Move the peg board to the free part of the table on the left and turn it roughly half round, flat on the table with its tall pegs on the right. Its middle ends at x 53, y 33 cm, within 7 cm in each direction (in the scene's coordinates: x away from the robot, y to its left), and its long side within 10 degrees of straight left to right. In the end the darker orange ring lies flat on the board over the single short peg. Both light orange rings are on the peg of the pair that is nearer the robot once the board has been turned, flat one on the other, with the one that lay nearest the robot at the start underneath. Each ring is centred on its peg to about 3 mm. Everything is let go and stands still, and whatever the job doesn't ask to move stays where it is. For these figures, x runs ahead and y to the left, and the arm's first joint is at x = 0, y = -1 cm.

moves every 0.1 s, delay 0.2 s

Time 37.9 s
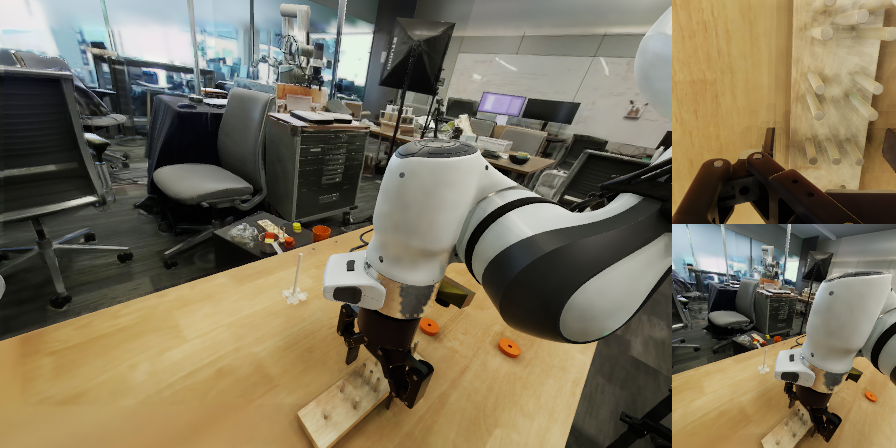C527 R526598314500600501563500423078e619460306

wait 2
R500489501
R500478501
R501465501
R502456500
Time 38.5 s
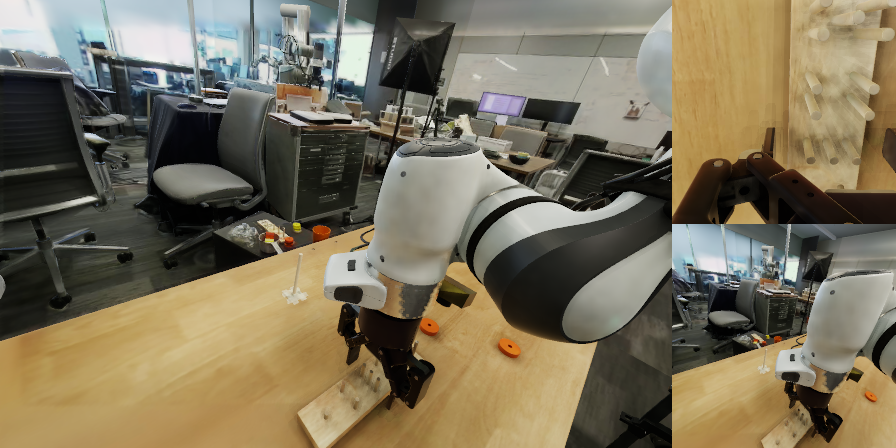C527 R526597314500600501563500422078e620459305

R514453510499503500482
R525455521499505500482
R544469540499509500484
R557482554500512501495
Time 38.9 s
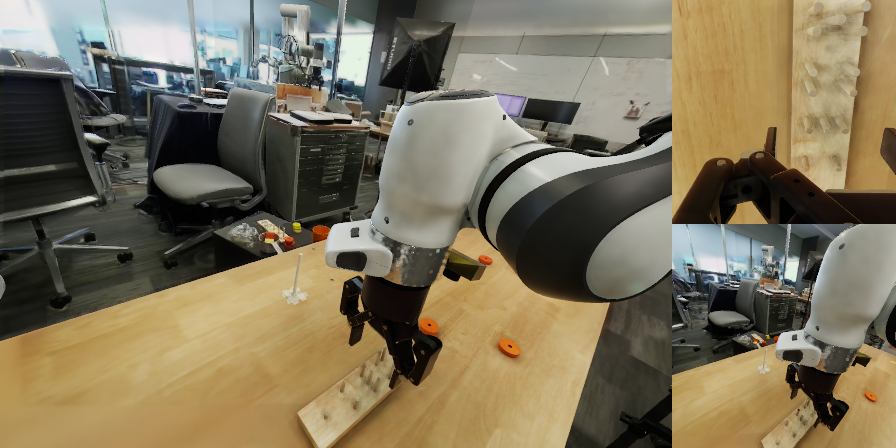C527 R527584316500600501561500421066e625452303

R566493562500515501500
R568498564499516502500
R566499564499516502500
R564499564500516503500
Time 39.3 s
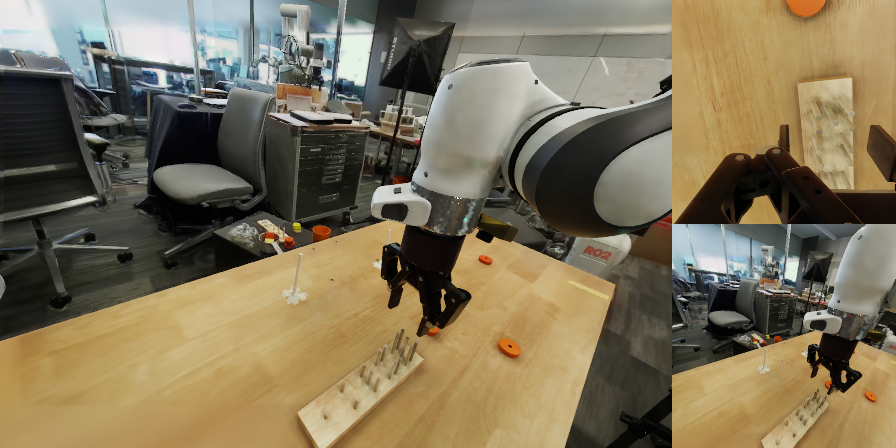C527 R545579334502600500549499413060e635445304

R562498564501516503500
R560498564501515503500
R560498564501515503500
R559499565501515503500
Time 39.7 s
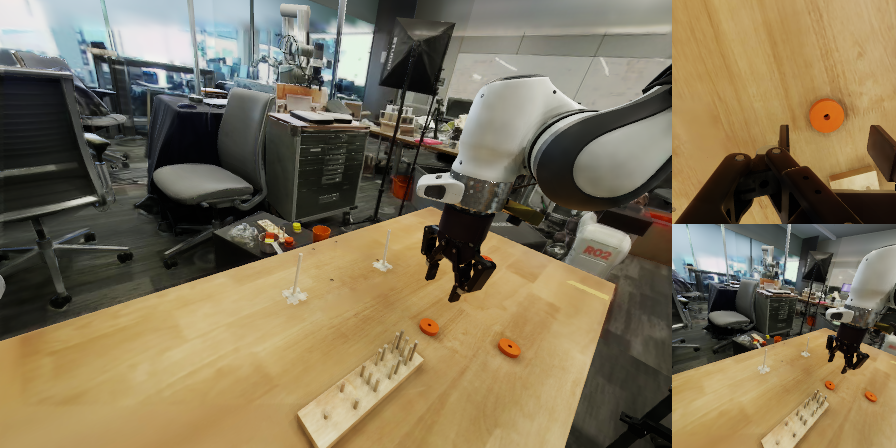C527 R566579355502600500533499406060e645442306

R558500566501516503500
R558500566501516503500
R556500568501516503500
R555500571501515503500
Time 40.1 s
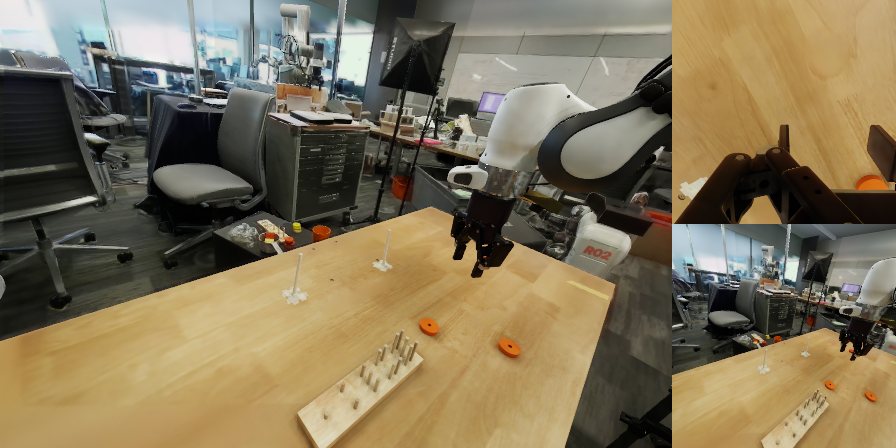C527 R587579374502600500517500401060e652441308

R553502573500515503500
R553505573499515502500
R548513568499514502500
R542519564498513502500
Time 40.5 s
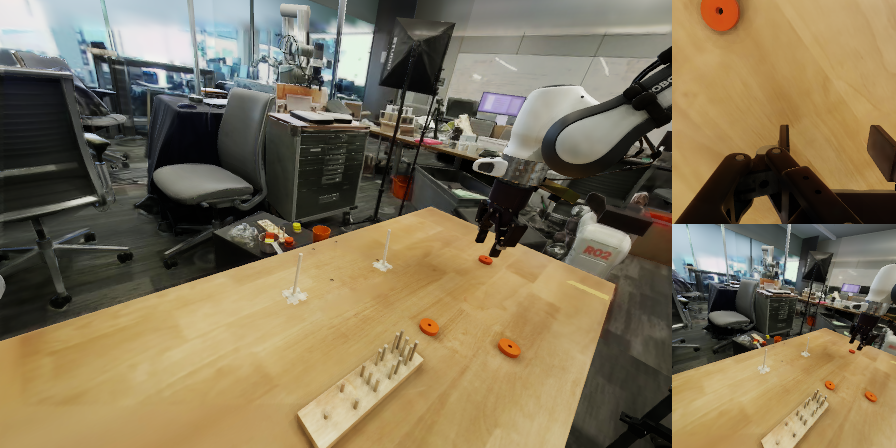C527 R607577394501600502500502400060e658443312

R530529552498510502500
R521536542498507502500
R508537529498504502500
R501534520498502501500
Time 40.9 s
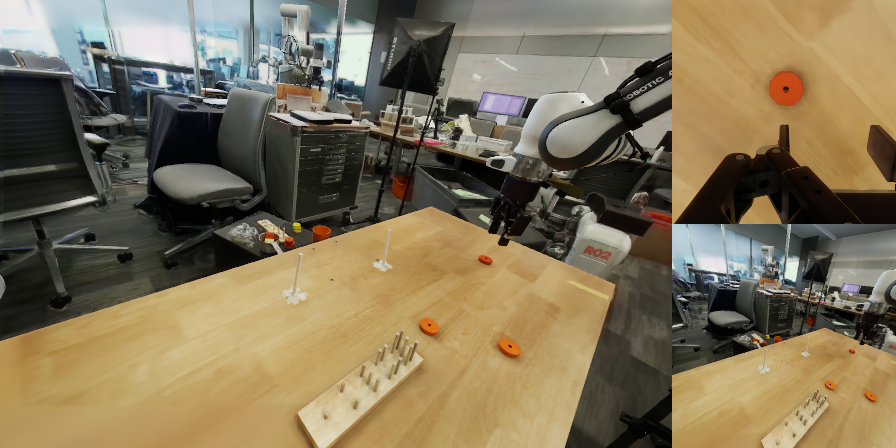C527 R622580409501600502487502401060e662448318

R496525515
R495517513
R495511512
R496509511
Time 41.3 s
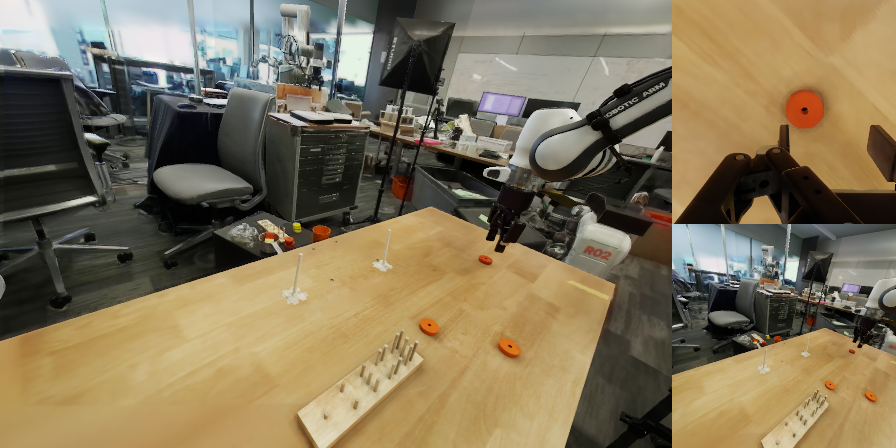C527 R623586411500600499485500401060e662453323

R496508508
R498507505
R499505503
hold
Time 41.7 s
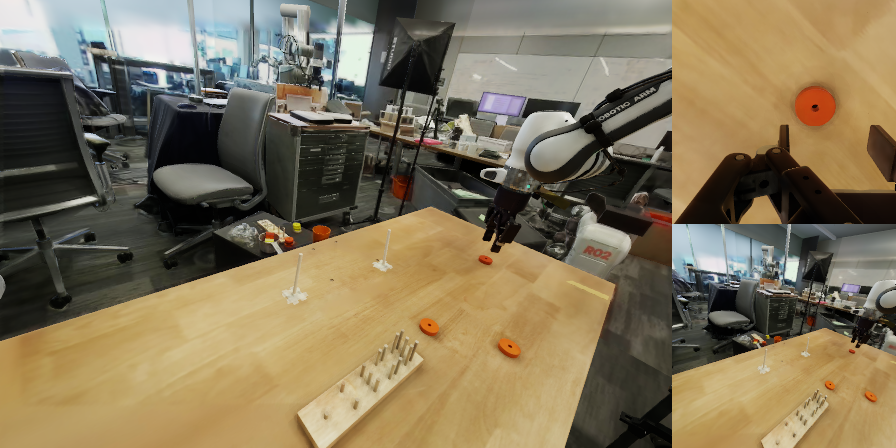C527 R622588413499600500485500401060e662455324

hold
R500497498
R501497498
R501498497
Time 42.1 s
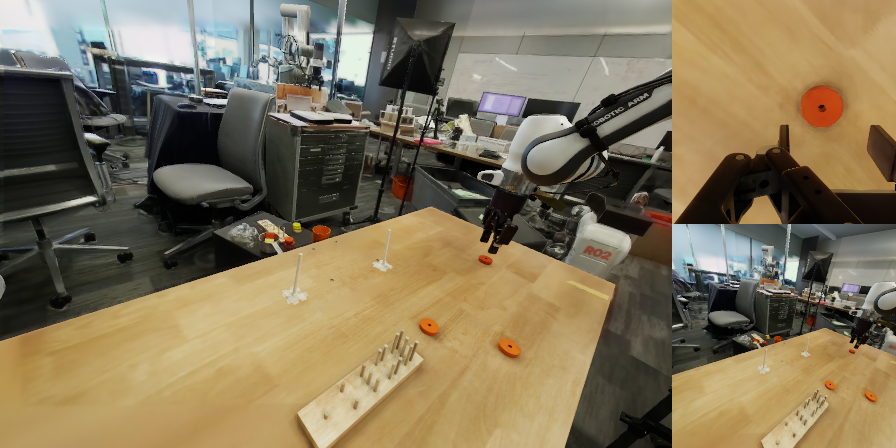C527 R621589414500600500486500401060e662456325

R502498498
R502498498
R502498498
R502498498
R502498498
R502498498
R502498498
R501499498
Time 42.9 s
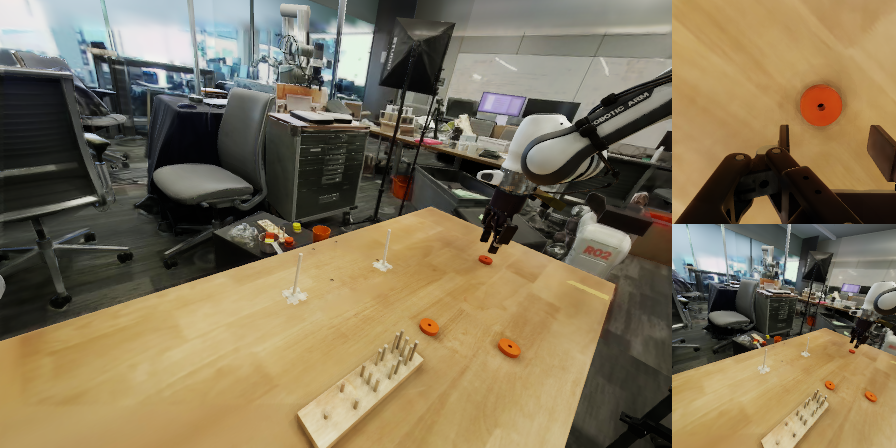C527 R621589414500600500486500401060e662456325

R501499498
R501500497
R500500497
R500500498
hold
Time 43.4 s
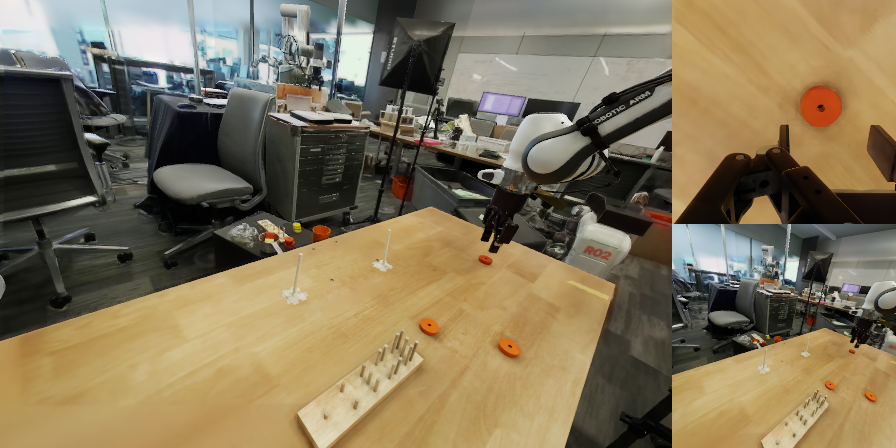C527 R622589414500600500486500401060e662456325

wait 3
R503509502
R506516503
R507525504
R505532506
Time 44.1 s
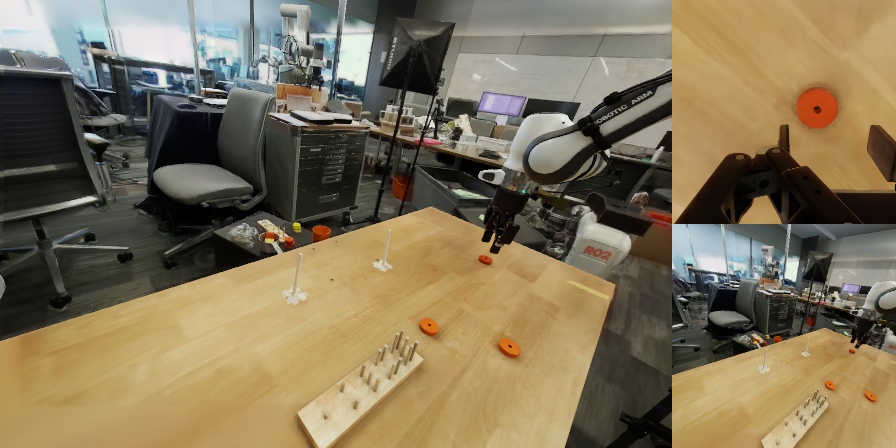C527 R623589413501600499486499401060e663456325

R502533507
R499530507
R498522509
R497514510
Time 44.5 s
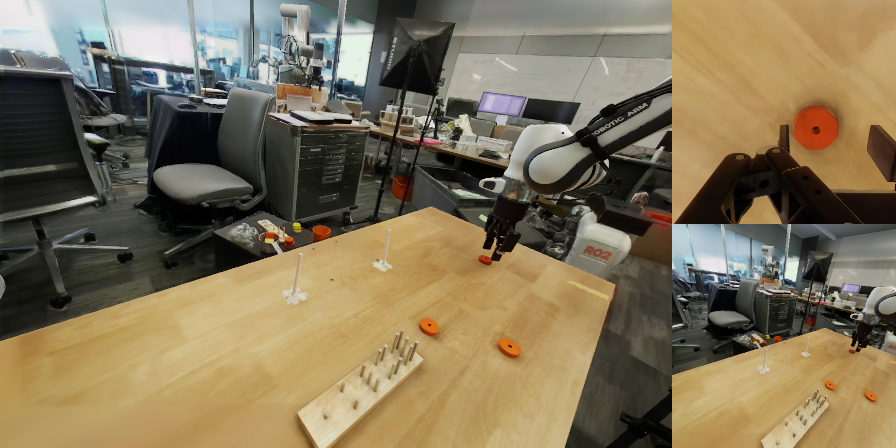C527 R624596412501600498486498401060e663458327

R498509511
R498507512
R498507512
R498507511
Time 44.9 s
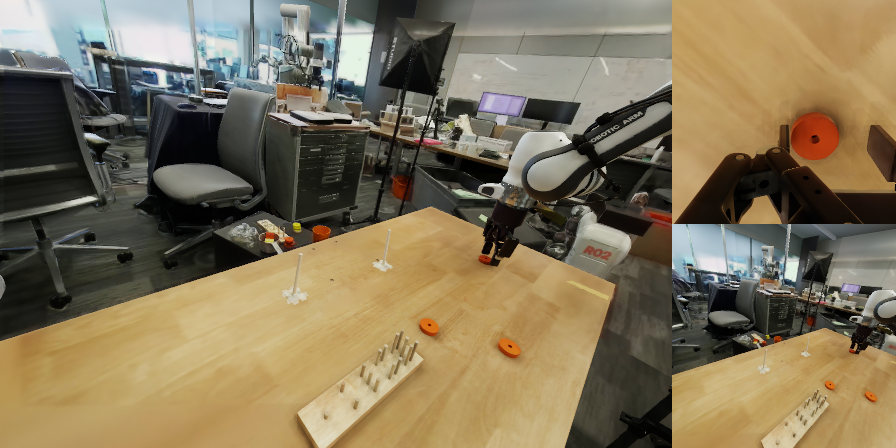C527 R624597411500600498486498401060e663460328

R498507510502500501460
R498507507501500500460
R497505504501500500460
R498502502500500500460
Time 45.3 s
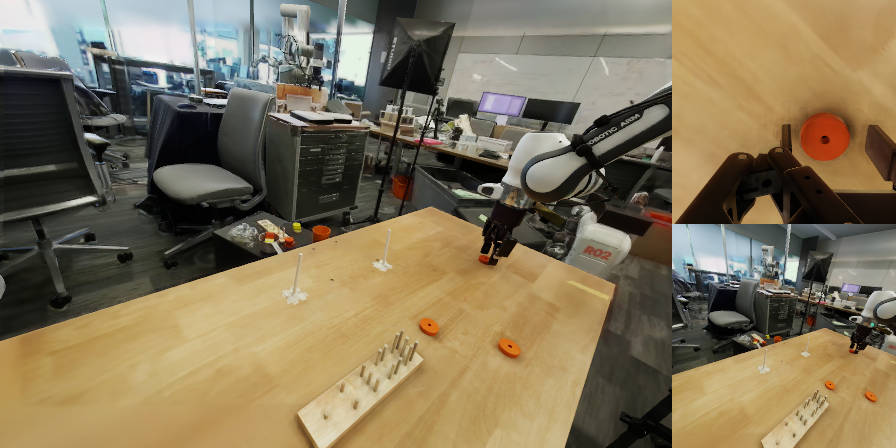C527 R624599414499600500485500401047e663461328

R498499501500500500464
R500500500500500500466
R501499499500500500466
R501499498500500500466
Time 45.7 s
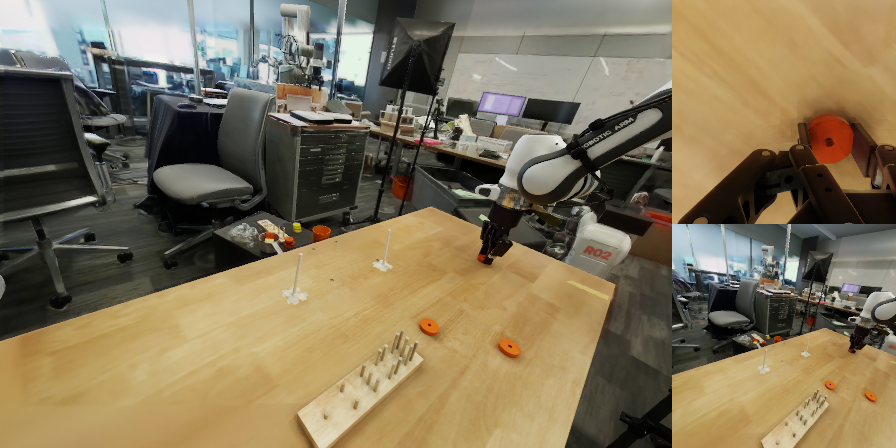C527 R624599415500600500486500401035e662462329

R501499498
R501499498
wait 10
R501499498
hold
hold
hold
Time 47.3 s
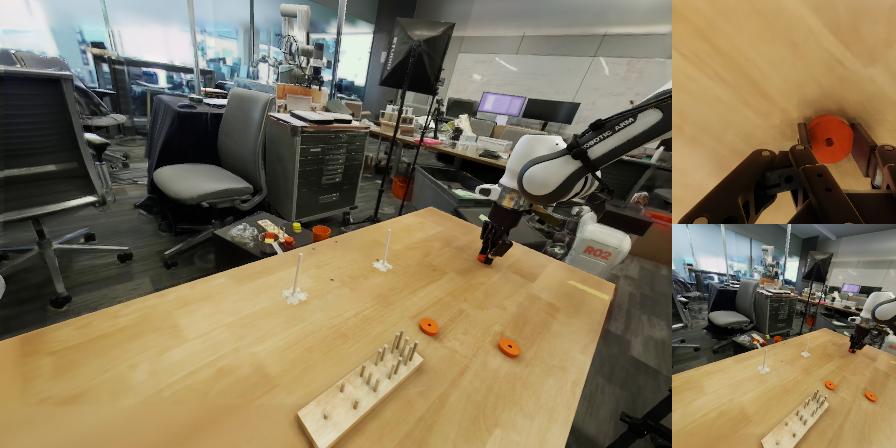C527 R624599415500600501486501401035e662462329

hold
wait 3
R500488501
R500476501
R496459497
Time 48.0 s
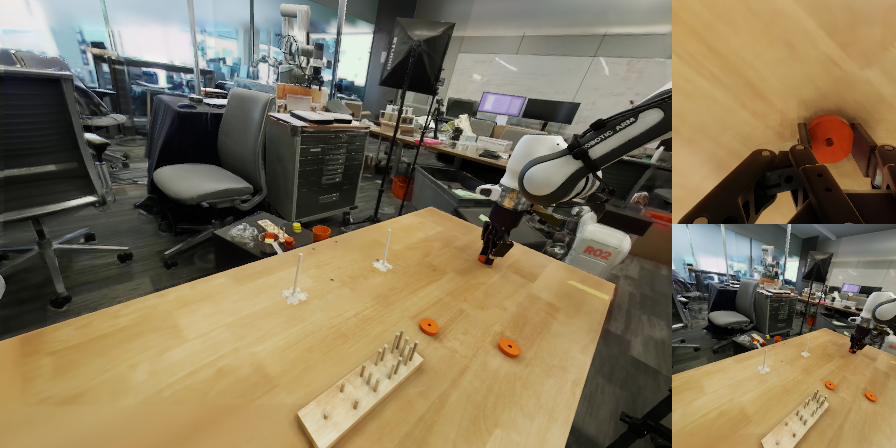C527 R624599414500600501486501401035e662460328

R493446490
R476447470
R461452453
R447470437497501500490
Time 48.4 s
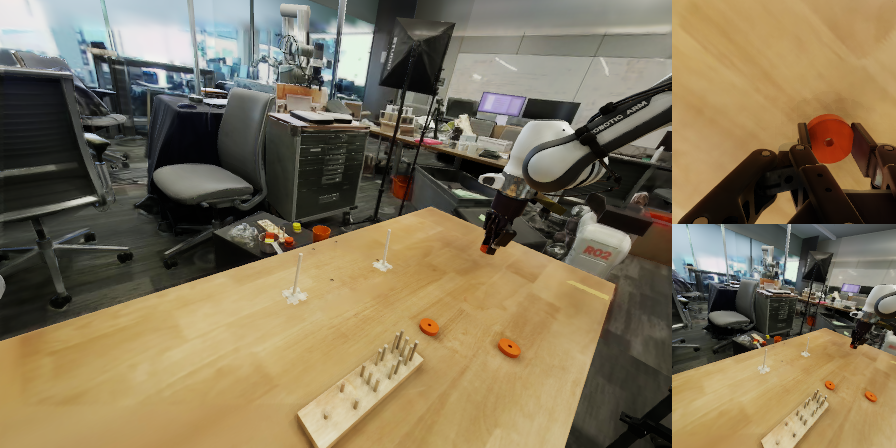C527 R622587415500600503486503401035e661455324

R439484428497501500490
R436494425
R435497427
R436498430
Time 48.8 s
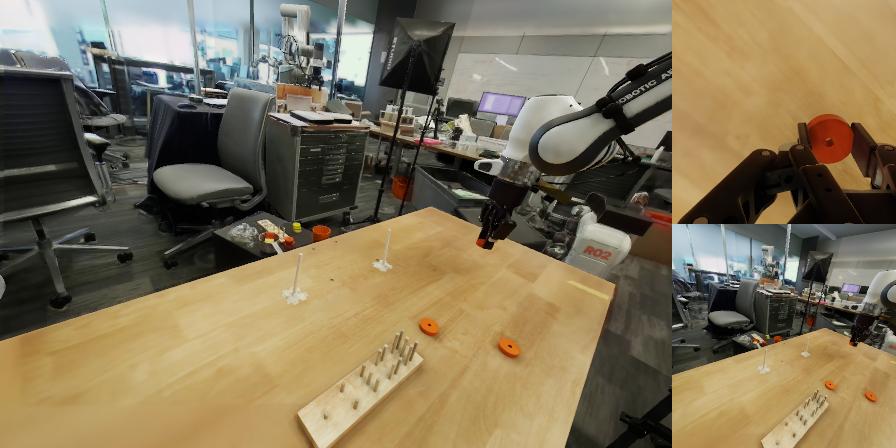C527 R605580396500600501487501401035e657446315

R437497433
R437496435
R436496436
R435496437
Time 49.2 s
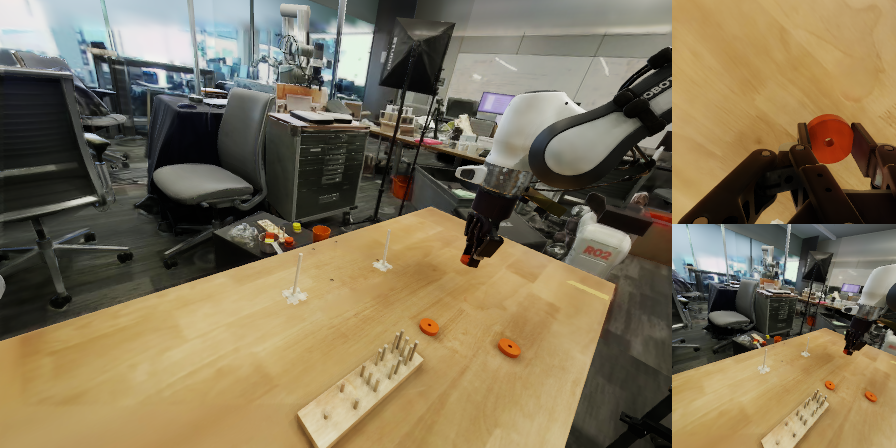C527 R585581375500600500486500401035e649442309

R435496437
R435497438
R435497439
R434498440
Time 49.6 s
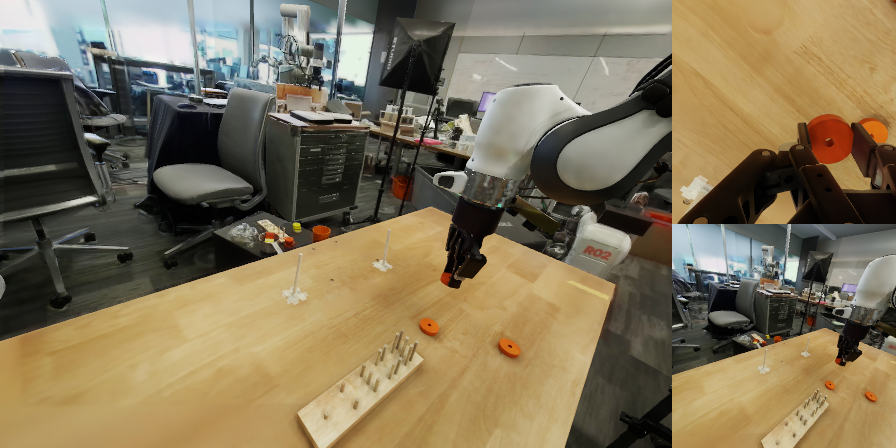C527 R565580354499600499486499401035e642441303

R433498441
R430499443
R428501444
R427503444
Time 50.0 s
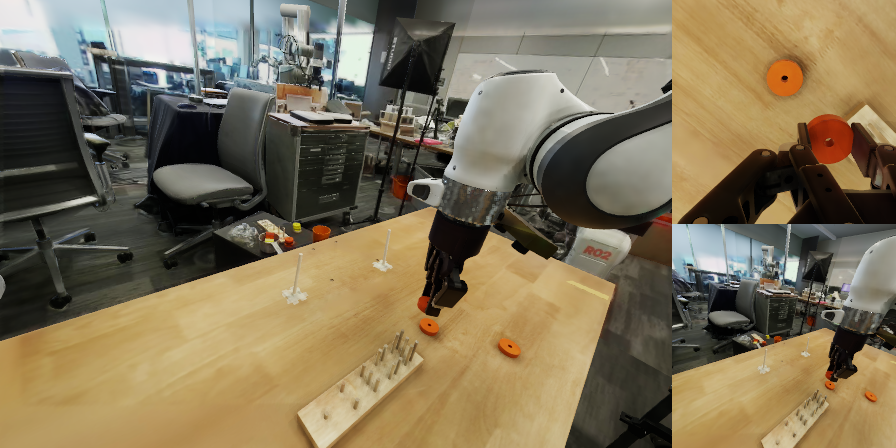C527 R547579333498600500486500401035e634442298

R426505444
R427507446
R429509448
R439519459
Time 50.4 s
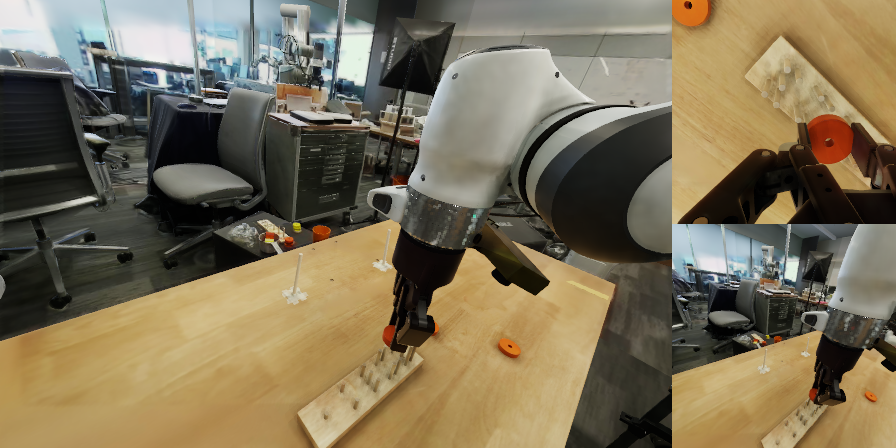C527 R528578314498600501486500401035e625445293

R449529469
R464536485
R476539498
R484532505
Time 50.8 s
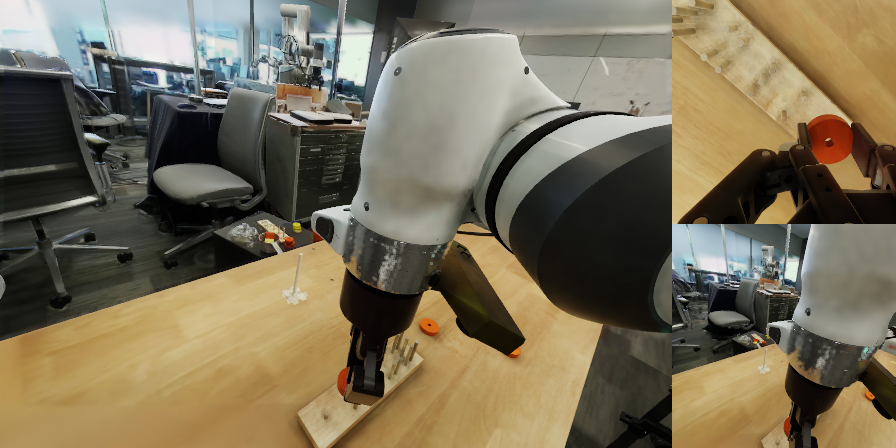C527 R514582300498600500486499401035e616452291

R487524508
R487516507
R486512505
R487509503
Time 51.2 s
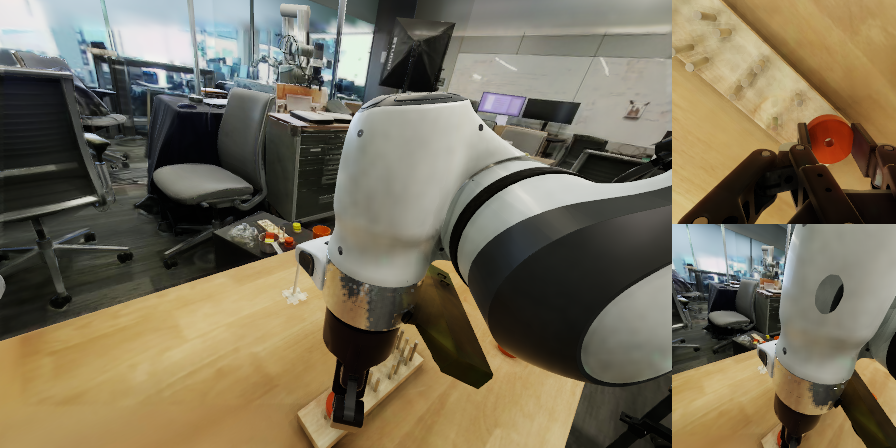C527 R514590300500600499486499401035e612457292

R487509502
R488509502
R488508503
R488508503
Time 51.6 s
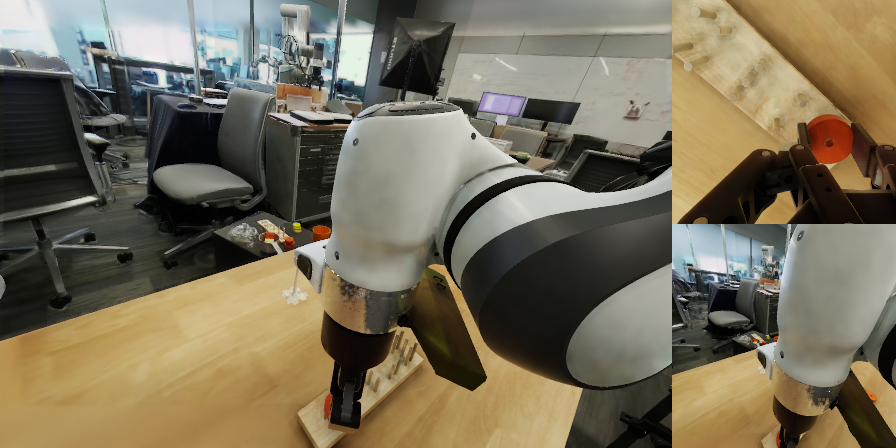C527 R513591300500600499486499401035e611458292

R488507503
R488507503
R488506503
R489506502
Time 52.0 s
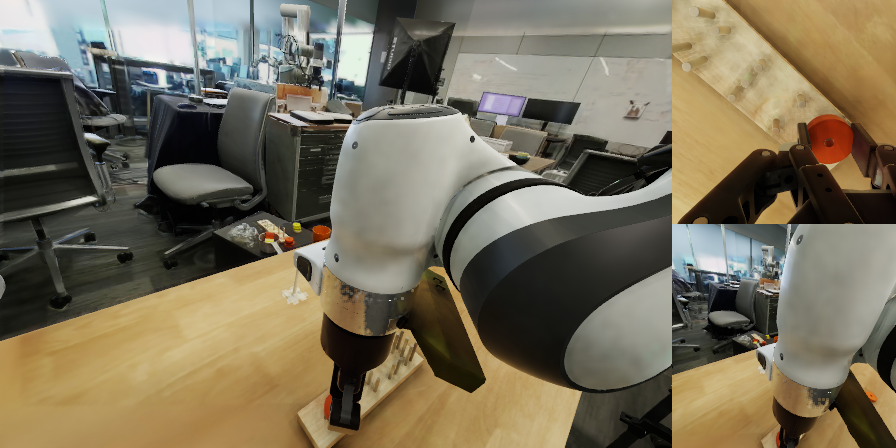C527 R513591301500600500486499401035e610459293

R493505501
R496503501
hold
R501498501
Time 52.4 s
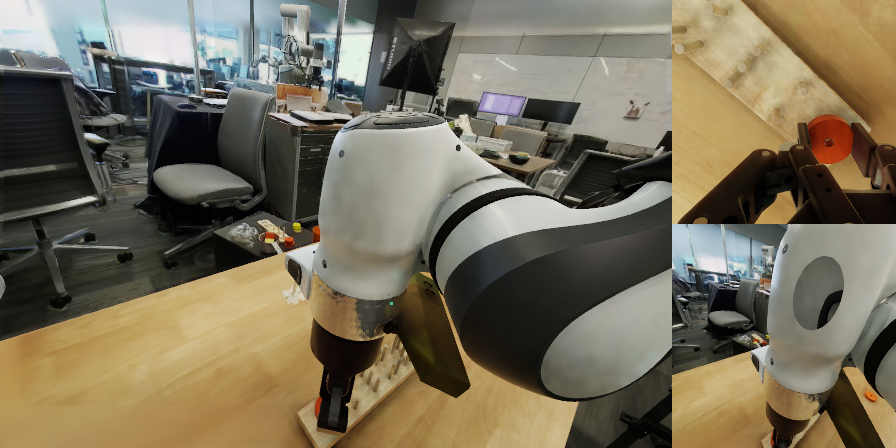C527 R510593301499600500485500401035e609461293

R502497501
R503497500
R504498500
R504498500
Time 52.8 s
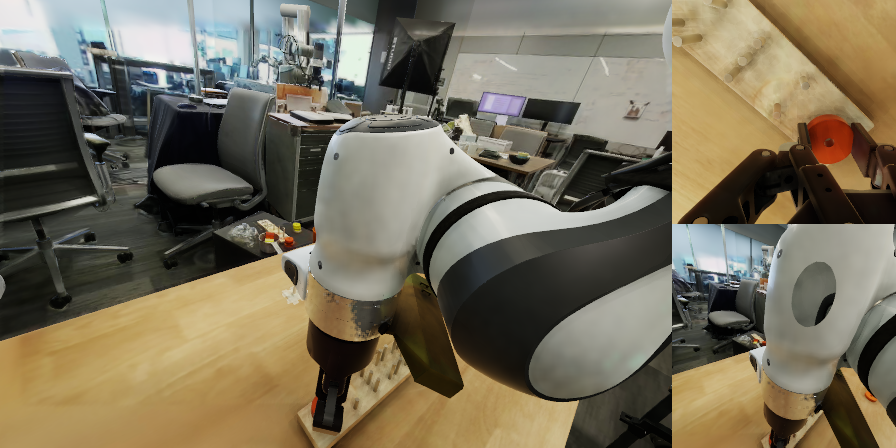C527 R510593301499600500485500401035e609461293

R504498500
R503498499
R503498500
R502498500
R502498499
R502498499
R502498499
R502499499
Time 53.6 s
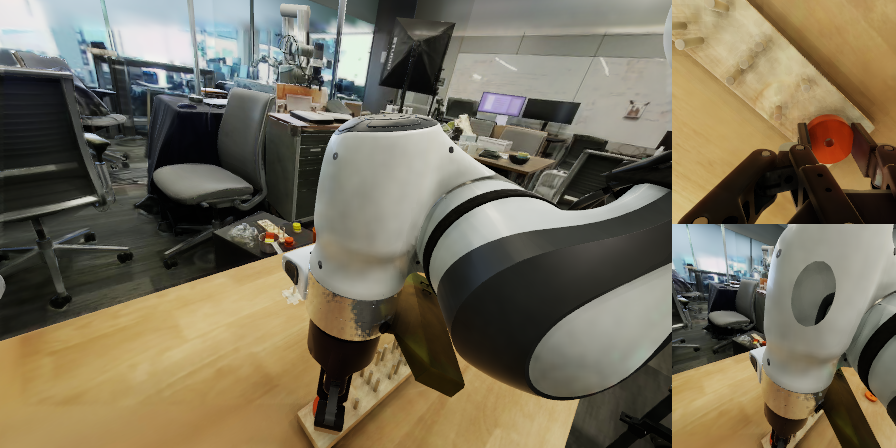C527 R510593301499600500485500401035e609461293

R502500499
R502500498
R502500499
hold
hold
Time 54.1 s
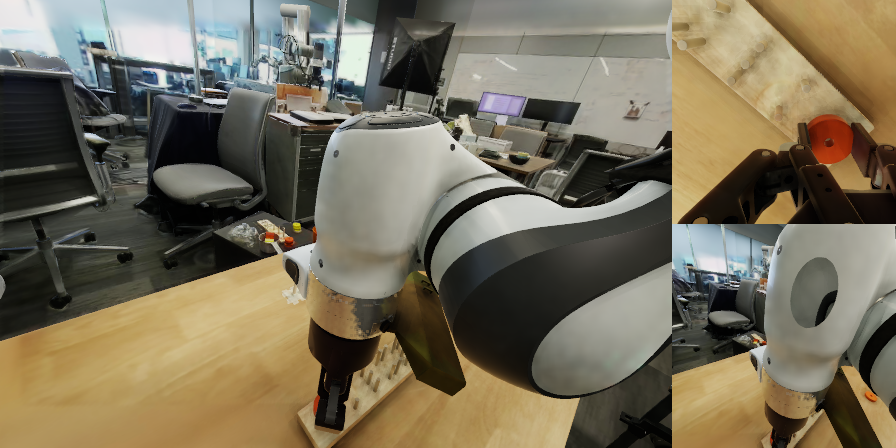C527 R510593301500600501485501401035e609461293

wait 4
R499501498
R500501497
R499502497
R499502498
R498501498
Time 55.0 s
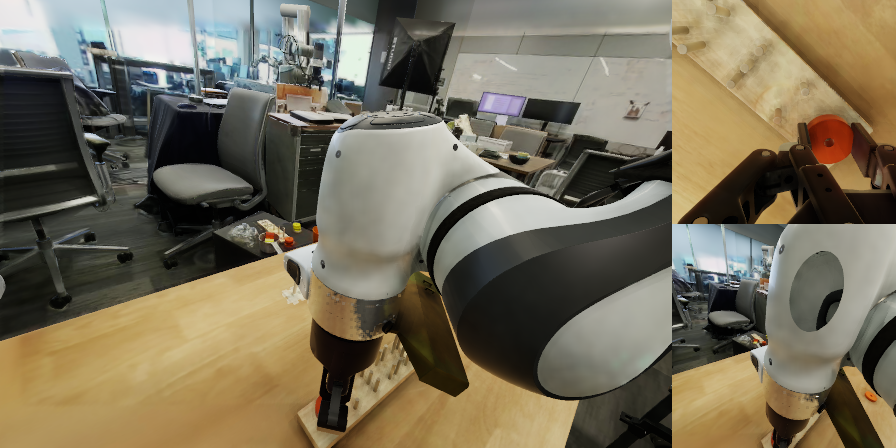C527 R511593301500600501485501401035e609461292

R498501498
R498501498
R498501498
R498501498
R498501499
R498501499
R499501499
R499501500
hold
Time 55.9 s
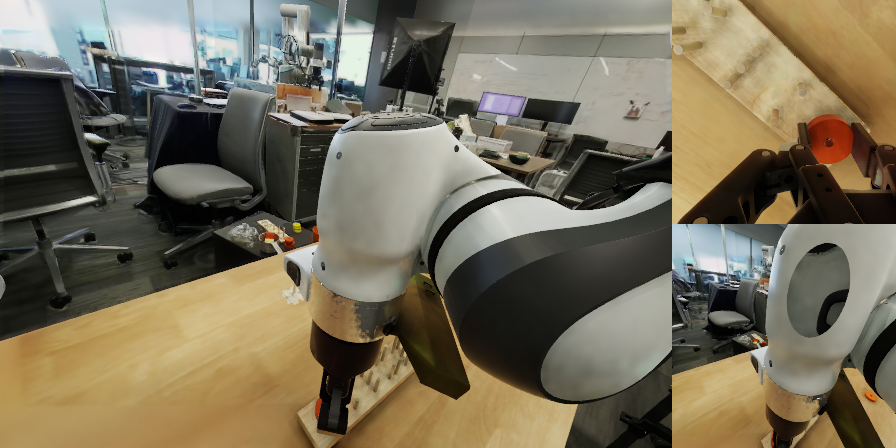C527 R511593301500600500485500401035e609461292

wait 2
R499502500
R499503500
R499504500
R499505501
R499506501
R499506501
R498506501
R497505502
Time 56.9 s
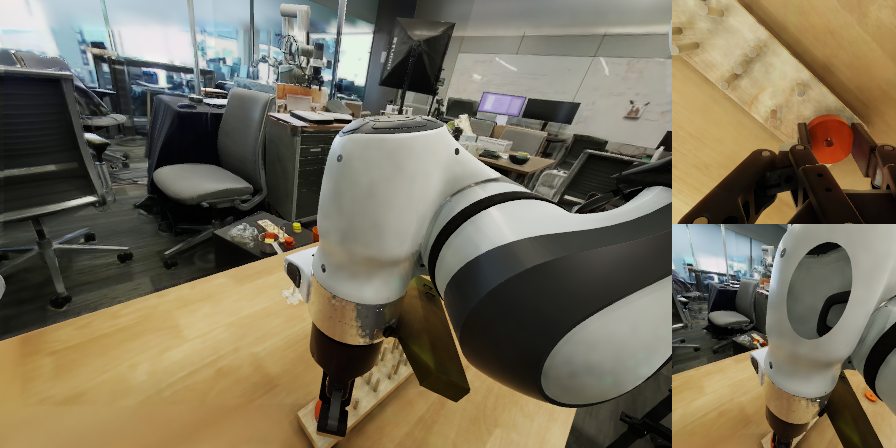C527 R511593300500600500485500401035e609461292

R497506502
R497506502
R496506502
R496506502
R495506503
R494506503
R495506503
R495506502
R496506502
R496506502
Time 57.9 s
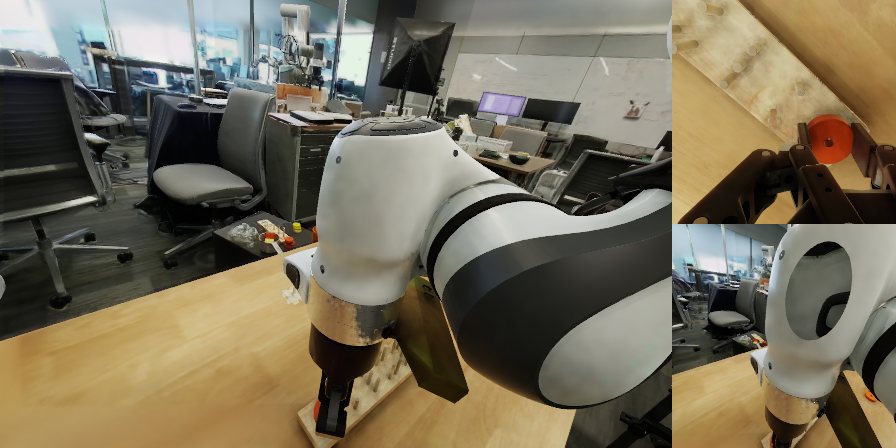C527 R510593300499600500485500401035e608461293

R496506502
R497504501
R496500501
R497497501
R499497501
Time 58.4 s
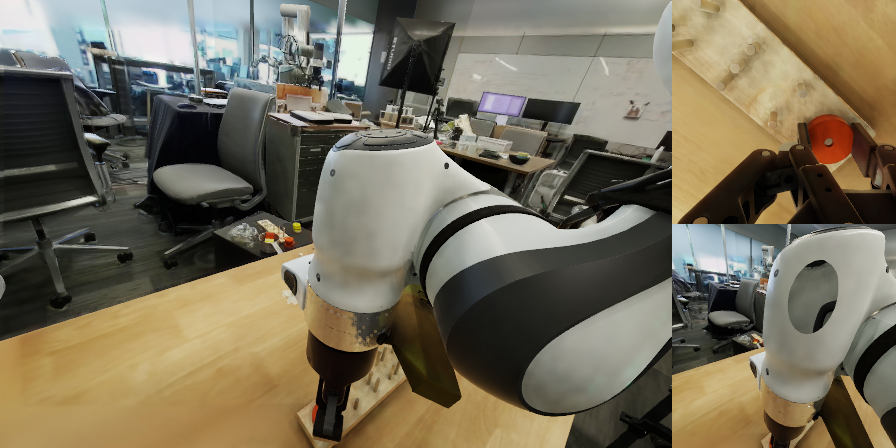C527 R510596301499600500485500401035e607463293

R501497501
R501497501
R502498501
R502498501
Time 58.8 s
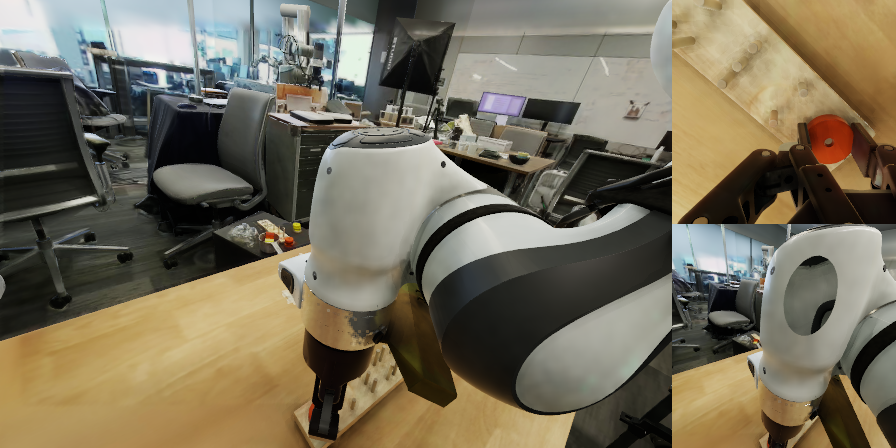C527 R509595301499600500485500401035e607463293

R502498501
R502498501
R503498501
R503498500
R503498500
R503498500
R502498500
R502498500
R502499500
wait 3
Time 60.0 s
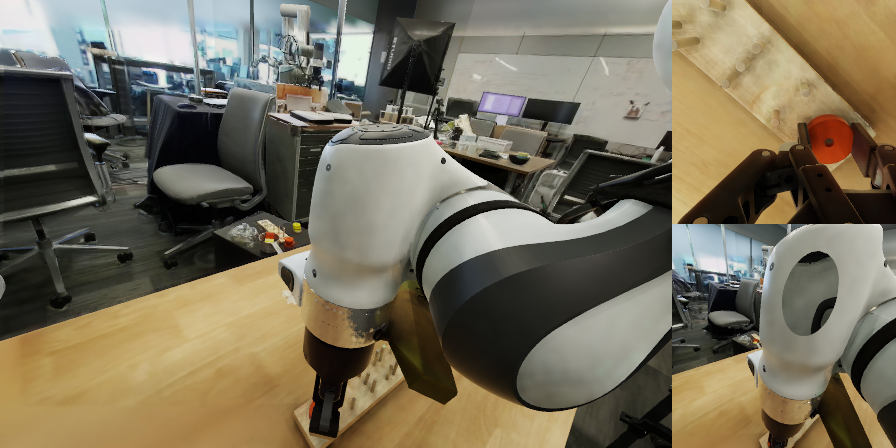C527 R509595301500600501485500401035e607463293

R501502499
R501504500
R501504500
R501504500
R501504500
R501504500
R500503500500500500514
R499502499500500500513
R499502499500500500513
R498502499500500500506
R498502499
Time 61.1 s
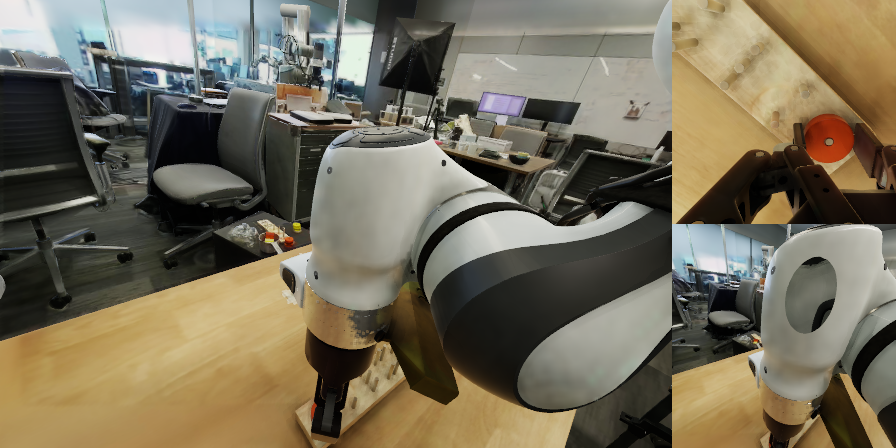C527 R510595301500600501485501401048e607463293

R498501500
R498501500
R498500500
R498500501
R498500501
R498500501
R498500500
R497500500
R498500500
R498500500
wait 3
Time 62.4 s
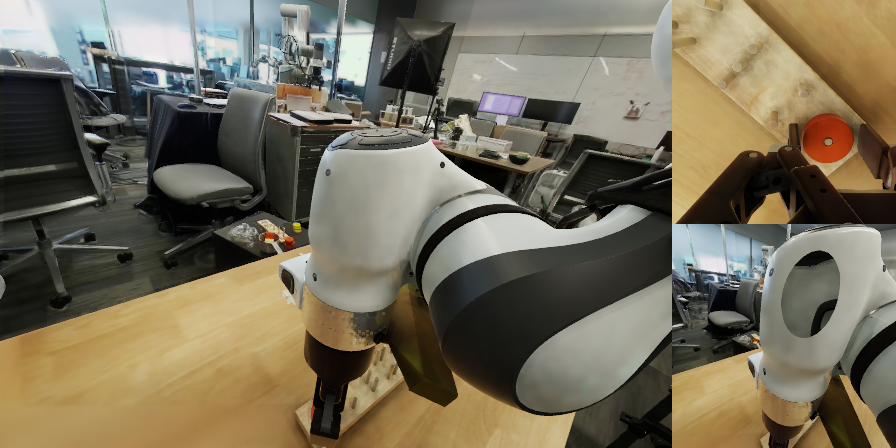C527 R509596301500600501485501401047e607463292

hold
R500489500
R500478500
R503465500
R507455499
R526454505499500499513
R545457511498500499513
R571470519497500498511
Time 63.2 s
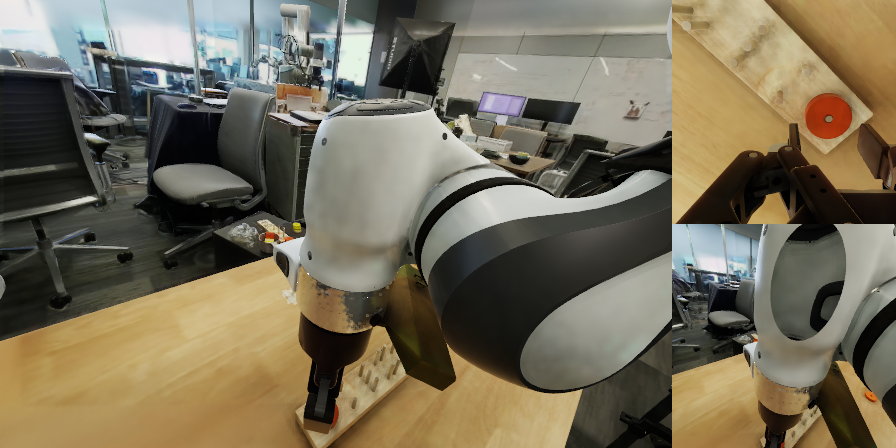C527 R507587303498600503485502401050e610459292

R590481525497500498500
R600489527497500499500
R603492526
R604493524
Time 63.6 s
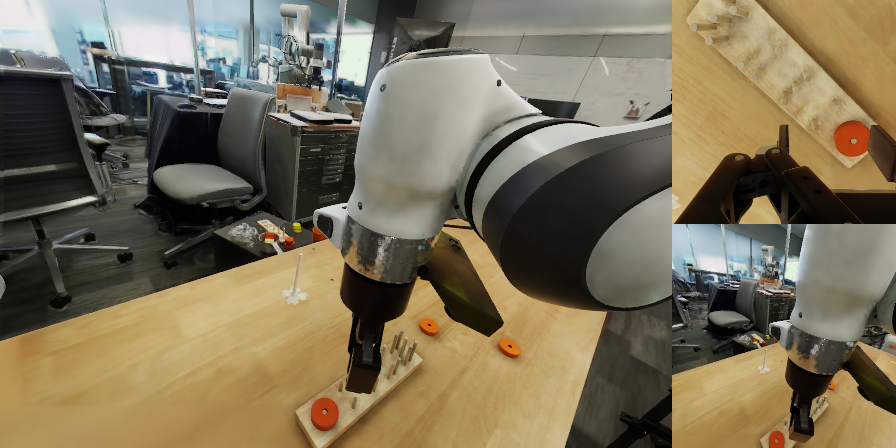C527 R524582312501600502485502401061e620449293

R603491522
R602490521499501501500
R600490521
R598491522
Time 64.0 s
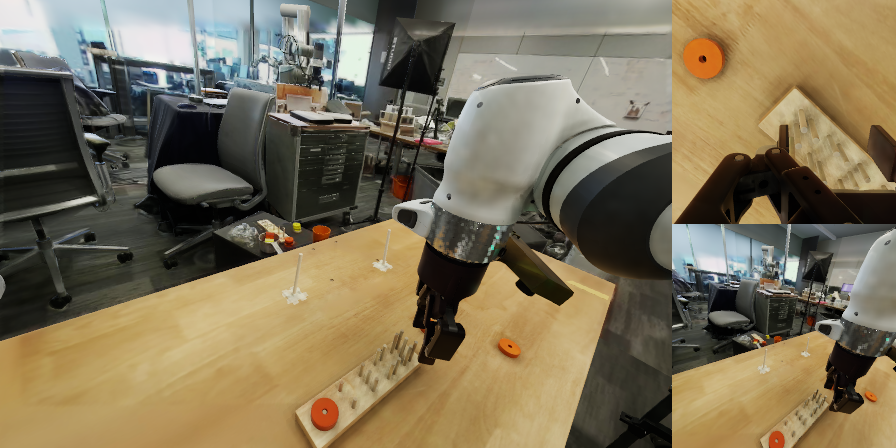C527 R550582323501600501484501401061e633440293

R596492522
R588497520
R580502518
R563511512
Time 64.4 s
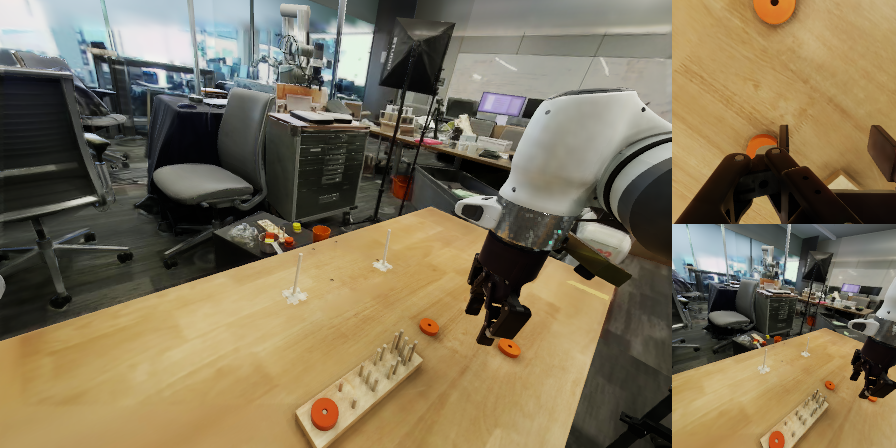C527 R576582332501600500484500401061e644434291

R549518507
R531518501
R519518497
R511512496
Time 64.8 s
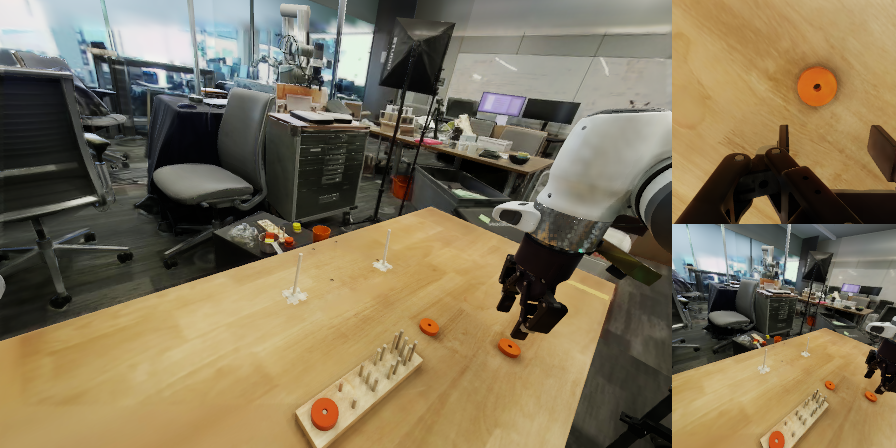C527 R591586337501600500483500401061e648432292

R507508496
R506504496
R505501497
R505500497
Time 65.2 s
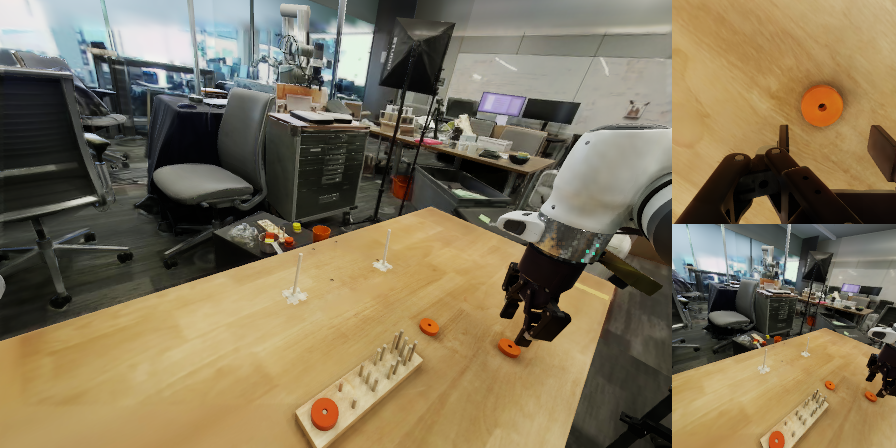C527 R592589337501600500484500401061e648433294

R505500497
R506500497
R506500498
R505499499
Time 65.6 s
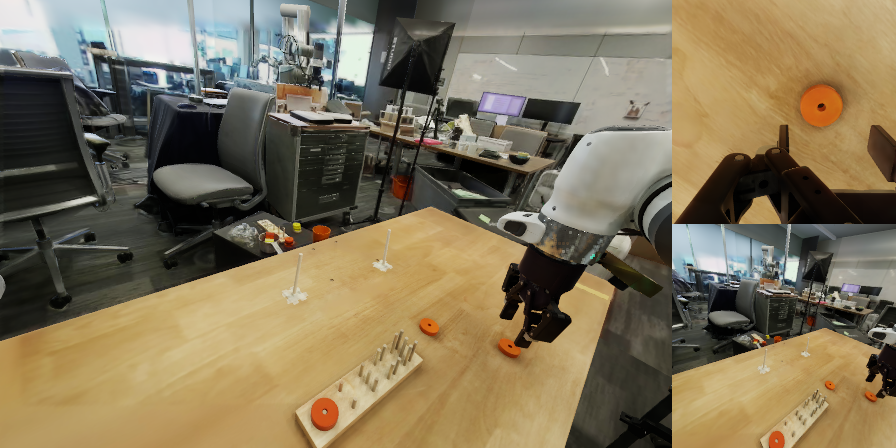C527 R593589336500600500484500401061e648433294

R503498500
R502497501
R501497501
R500497500
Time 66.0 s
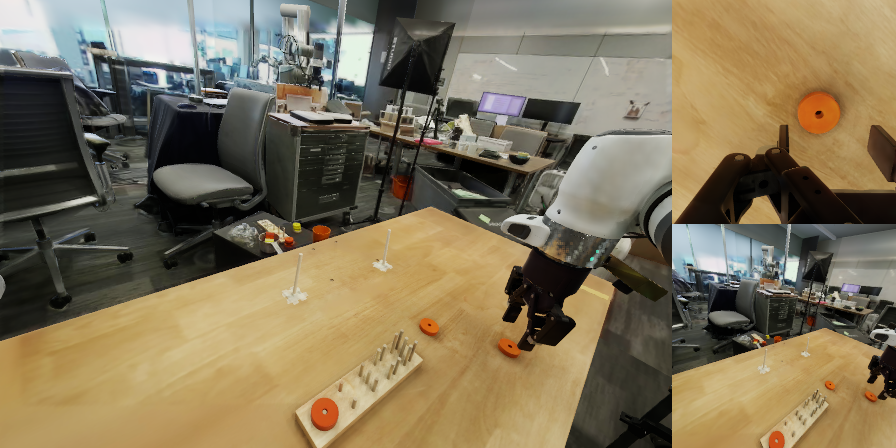C527 R594590336500600500484500401061e648433294

R500498499
hold
hold
hold
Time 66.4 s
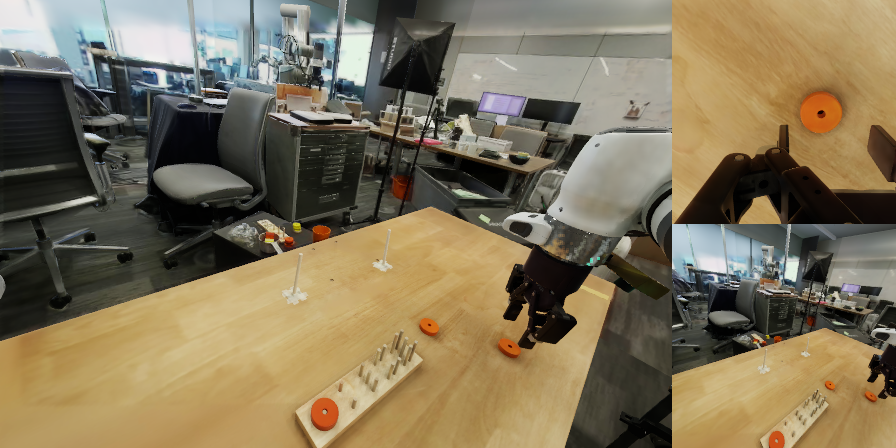C527 R594589337500600501484501401061e649433293

hold
hold
hold
hold
